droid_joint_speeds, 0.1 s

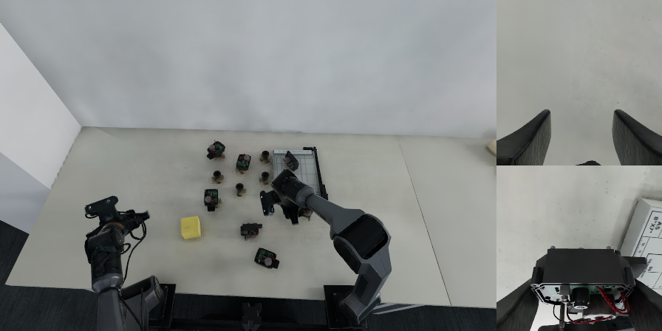R joints 38 105 -71 -16 61 -54, 303 -135 72, 15 -22 -96, 98 17 11, 64. L joints 25 44 -29 -2 40 1, 197 386 171, 58 28 -77, 44 -90 0, 45. Camera -94 -2 937, 54 2 -84, 4 -100 0

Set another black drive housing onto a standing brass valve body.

[-0.01, 0.12, -0.30, -0.18, -0.18, -0.55, 0.49, 0.00, 0.00, 0.00, 0.00, 0.00, 0.00, 0.54]
